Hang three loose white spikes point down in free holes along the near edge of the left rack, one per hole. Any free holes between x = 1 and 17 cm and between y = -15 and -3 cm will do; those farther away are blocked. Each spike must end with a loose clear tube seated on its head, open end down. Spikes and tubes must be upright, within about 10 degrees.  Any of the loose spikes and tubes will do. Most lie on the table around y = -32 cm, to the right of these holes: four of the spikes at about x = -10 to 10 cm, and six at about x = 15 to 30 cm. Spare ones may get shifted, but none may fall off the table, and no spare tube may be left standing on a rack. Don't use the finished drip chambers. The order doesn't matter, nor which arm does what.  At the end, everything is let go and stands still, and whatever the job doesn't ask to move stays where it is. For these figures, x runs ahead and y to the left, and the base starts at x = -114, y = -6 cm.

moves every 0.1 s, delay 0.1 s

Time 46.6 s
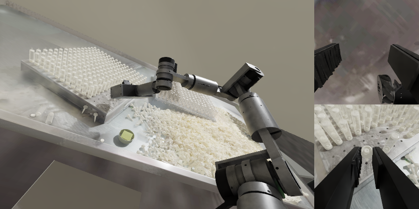C529 R491594399456568559581501559016e591530375 L391729198480595523578501563072e446623130 E454541

hold
R500503500e498500500
R499509500e496501501
R499510500e495502501
R500506500e497501501
hold
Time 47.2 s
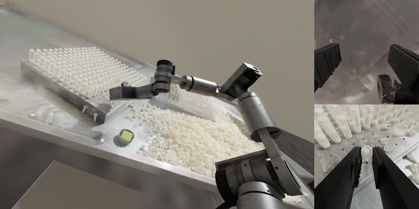C529 R491597400456568559581501559016e590530375 L391729198480595523578501563072e446623130 E454541

hold
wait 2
R499501499
R499502499
R499504500
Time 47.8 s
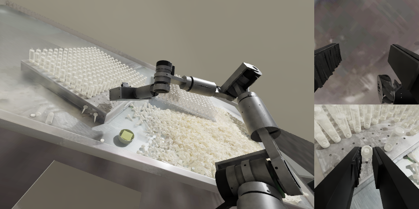C529 R491597399456568559581501559016e590530375 L391729198480595523578501563072e446623130 E454541

R499506500
R500507499
R500507499
R500507500
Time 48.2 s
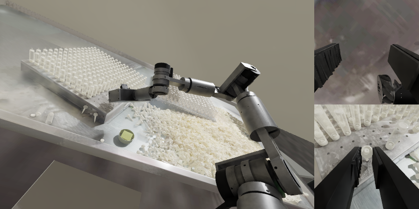C529 R490600399456568559581501559016e589531375 L391729198480595523578501563072e446623130 E454541

R500507500
R500504500
hold
R500500500500500500514e497496499
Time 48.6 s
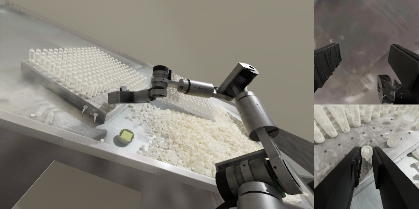C529 R491602399456568559581501559016e589531375 L391729198480595523578501563072e446623130 E454541

R500500500500500500513e497496499
hold
hold
hold
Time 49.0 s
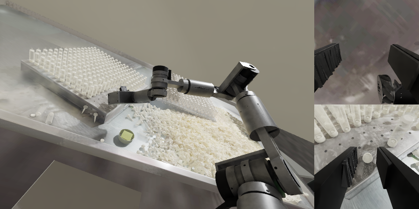C529 R490602399456568559581501559030e589530375 L391729198480595523578501563072e446623130 E454541

hold
R500488500
R500475500
R510466488497507502500
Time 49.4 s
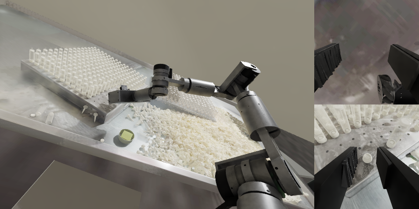C529 R490597399456568559580500560030e589529375 L391729197480595523578501563072e446623130 E454541

R521463476493514504500
R511476484495508503500
R501492496
hold
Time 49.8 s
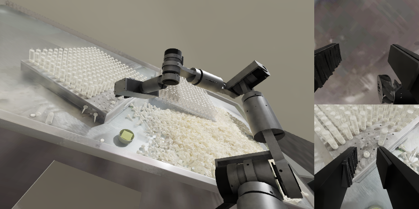C529 R496587393461570560587507549030e591526374 L391729198480595523578501563072e446623130 E454541

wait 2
R502502500499501500500e500499500
R509507500496505501500e503497499
R518513501491511502500e507495498
R527518501487517503500e511494497
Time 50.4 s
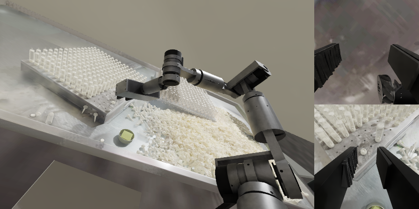C529 R500591393466574557591511540030e593525373 L391729198480595523578501563072e446623130 E454541

R535521501484522504500e515493496
R541522500481526505500e519492494
R544522498480531506500e522492493
R545521496479536507500e522493493
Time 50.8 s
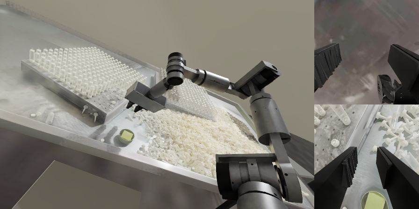C529 R517601393480587546597523497030e600522371 L391729198480595523578501563072e445623130 E454541

R544519494479539507500e524494492
R542515493479541508500e526496491
R537512491480541509500e527497491
R531509491481541509500e526499491
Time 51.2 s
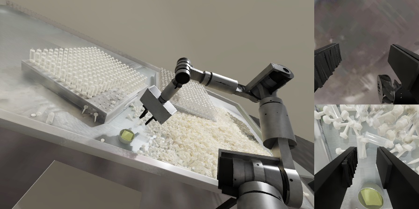C529 R535608389491597524573523435030e610520368 L391729198480595523578501563072e445623130 E454541

R526507492482539508500e524500491
R520504494484537508500e521501492
R515502495486533507500e519503493
R510501496488526506500e515503494
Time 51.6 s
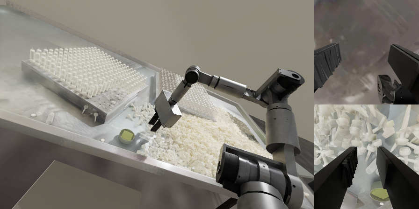C529 R543611386489599507530510405030e618520365 L391729198480595523578501563072e445623130 E454541

R506500498491519504500e510502496
R504500500495511502500e506502498
R501500500498504501500e503501499
hold
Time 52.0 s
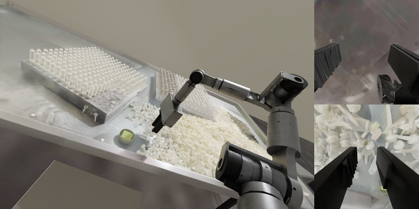C529 R546611385485599499507500400030e622521363 L391729198480595523578501563072e445623130 E454541

hold
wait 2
R502504501
R503508501500502500500
R501512500
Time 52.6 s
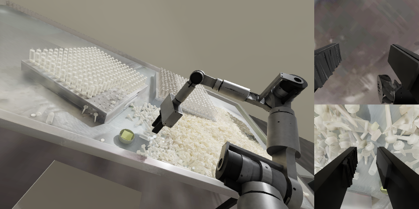C529 R546612385484599499504499400030e622521363 L391729198480595523578501563072e445623130 E454541

R500514500
R500515500e494496502
R500510500e494493500
R502507499
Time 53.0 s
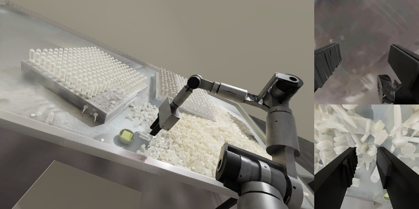C529 R546617386484599499504500400030e622522364 L391729198480595523578501563072e445623130 E454541

R500506499
R500503500500499500481
R500501500500500500481
R500501500500500500493
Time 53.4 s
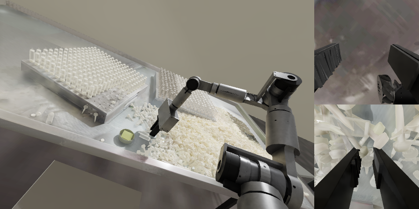C529 R546618385484599499504499400017e621521364 L391729198480595523578501563072e445623130 E454541

R500501500500500500495
R500500500500500500495
R500500500500500500495
R500500500500500500505
hold
R500486500
R500470500
R491471501503497498500e488475494
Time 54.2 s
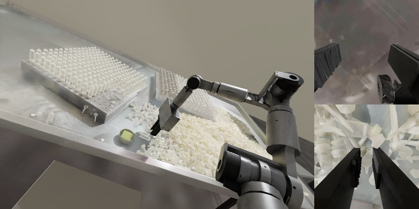C529 R546615385485599498504499400016e620519364 L391729198480595523578501563072e445623130 E454541

R484479501505494496500e474470497
R484483500505492495500
R483483501505492495500
R490491500503496497500
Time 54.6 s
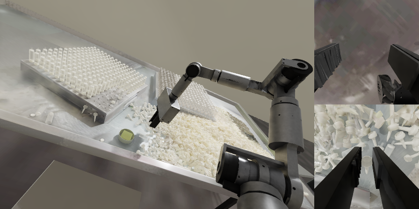C529 R539604386490599505515506401016e612510362 L391729198480595523578501563072e445623130 E454541

R498498500
hold
hold
hold
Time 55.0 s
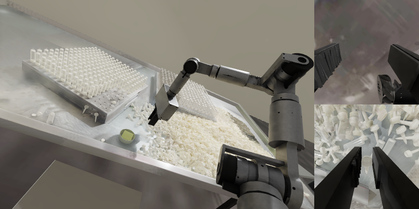C529 R538603385491599505515507401016e608506361 L391729198480595523578501563072e445623130 E454541

R501500502502499498500e496497499
R504497509507494493500e486490498
R507493517513489486500e473482496
R506488524518484480500e459476493
R500482529522478476500e446475490
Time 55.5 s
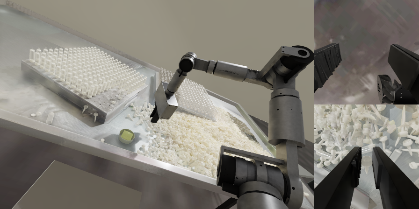C529 R541601393507597523532520407016e597501359 L391729198480595523578501563072e445623130 E454541

R488477530524474473500e435478487
R472474526525471471500e424484484
R454476517525469471500e418493481
R438481505524467472500e417503478
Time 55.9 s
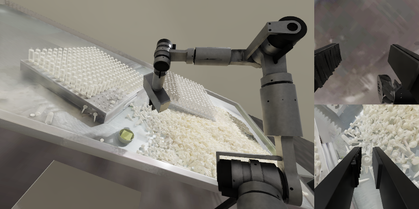C529 R530590404525573564576526440016e569495353 L391729197480595523578501563072e446623130 E454541

R426489491522466475500e420512475
R422498478519467479500e428519473
R426507468515470483500e438523474
R437512464511475487500e450523476
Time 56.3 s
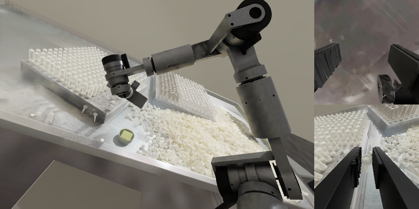C529 R499587397506544589599509489016e541500343 L391729197480595523578501563072e446623130 E454541

R453513468508482491500e464520481
R472509479504489495500e479513488
R490504491501496498500e493505496
R498500498
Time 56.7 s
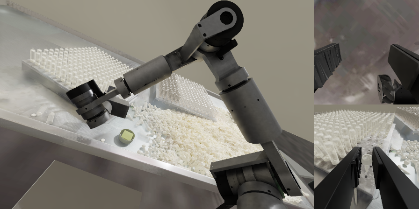C529 R486591388493538592600500507016e529506337 L391729197480595523578501563072e446623130 E454541

hold
hold
hold
R501503500e499502500
R501509499e495506500
